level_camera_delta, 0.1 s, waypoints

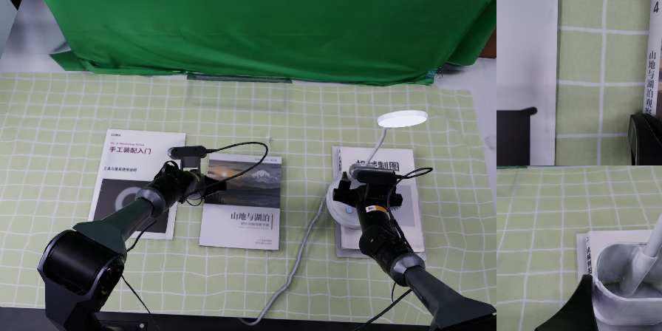R 266 858 319, 7 59 81, 100 0 -9, 70. L -107 935 323, 14 95 28, 99 -14 -1, 0. Camera 949, 1 93 38, 100 -1 0

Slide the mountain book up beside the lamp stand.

R528479509509504498459 L529499492500500500500
